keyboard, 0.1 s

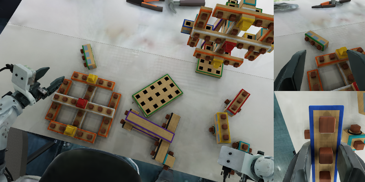R 298 626 24, 1 99 12, 36 -11 92, 31. L -250 543 278, 51 31 80, 85 -1 -53, 56. Camera 687, 0 92 38, 100 0 0

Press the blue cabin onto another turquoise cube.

R> d1 r1 w2 k1 j3 x31 L> x1
